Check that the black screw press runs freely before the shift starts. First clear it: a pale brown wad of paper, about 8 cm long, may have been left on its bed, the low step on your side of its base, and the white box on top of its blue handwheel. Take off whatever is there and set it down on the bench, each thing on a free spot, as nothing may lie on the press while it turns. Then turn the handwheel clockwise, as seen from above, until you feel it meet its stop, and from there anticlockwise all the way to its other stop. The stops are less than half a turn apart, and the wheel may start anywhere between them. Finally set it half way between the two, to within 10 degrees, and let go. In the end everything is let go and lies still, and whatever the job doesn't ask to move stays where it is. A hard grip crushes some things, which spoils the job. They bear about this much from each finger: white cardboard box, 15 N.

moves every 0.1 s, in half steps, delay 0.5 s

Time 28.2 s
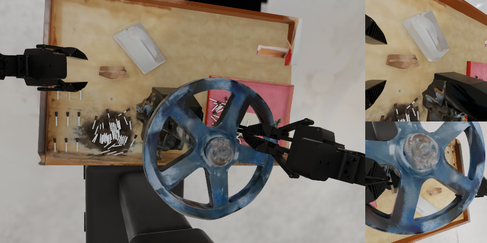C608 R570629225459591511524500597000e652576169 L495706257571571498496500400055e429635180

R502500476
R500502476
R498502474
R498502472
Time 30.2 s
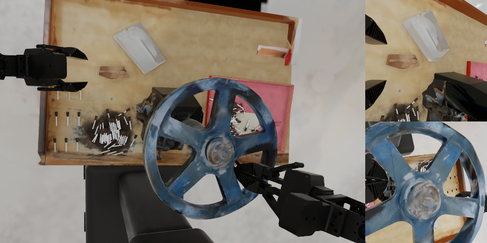C608 R566629207459591510524500597000e653570160 L495706257571571498496500400055e429635180

R485500487
R483500487
R481500486
R487500489
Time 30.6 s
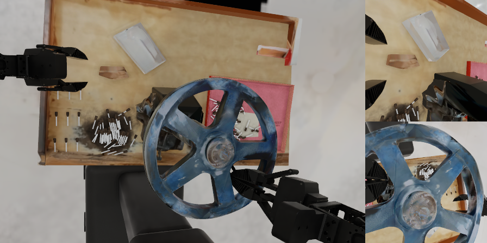C608 R563629204459591510524500597000e651568159 L495706257571571498496500400055e429635180

R485500491
R483500491
R479498490e489496511
R483496493e495502512
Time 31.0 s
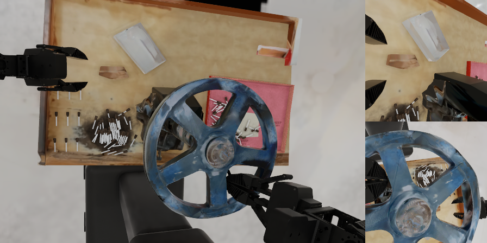C608 R560629202460591510524500597000e650566159 L495706257571571498496500400055e429635180

R484496495
R482498496
R477498494
R482496498
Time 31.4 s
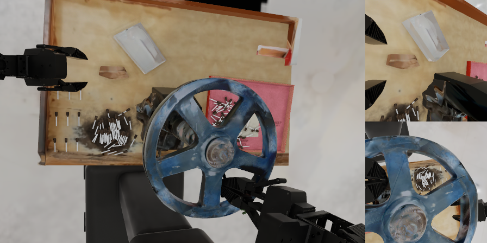C608 R557629201460591510524500597000e648565159 L495706257571571498496500400055e429635180

R482496500
R480496500
R478496500
R484496499e493500513
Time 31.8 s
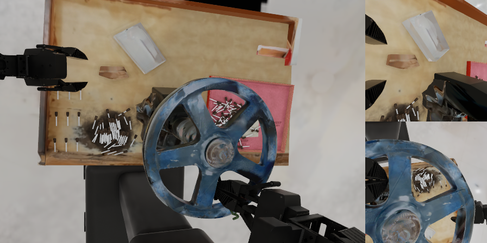C608 R554630199460591509524500597000e646564161 L495706257571571498496500400055e429635180

R484496501e491502515
R480496502
R476498502
R482496502
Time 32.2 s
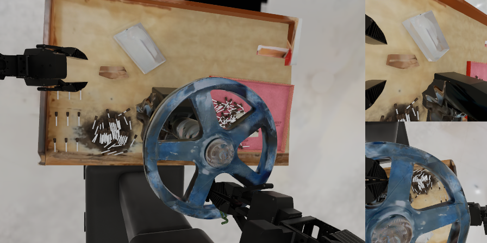C608 R551629199460591509523500597000e643563162 L495706257571571498496500400055e429635180

R500500500500500500500
hold
hold
hold
